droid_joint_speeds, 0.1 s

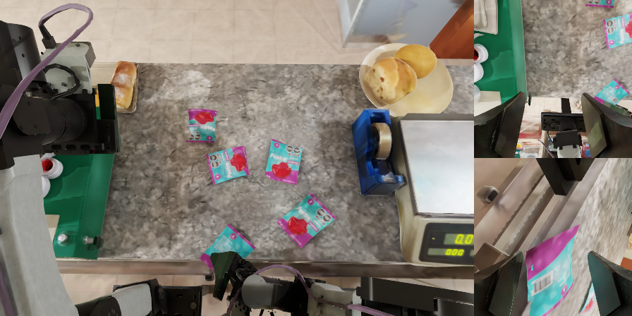R joints 81 92 11 45 0 -70, 83 78 13, 13 80 -58, 41 49 77, 76. L joints 12 85 111 -87 5 10, 275 282 331, 50 2 -86, 1 -100 -2, 65. Camera 60 40 800, 36 1 -93, 1 -100 -1

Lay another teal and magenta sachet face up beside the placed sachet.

[0.02, 0.00, -0.01, 0.00, 0.01, 0.01, 0.13, 0.00, 0.00, 0.00, 0.00, 0.00, 0.00, 0.24]
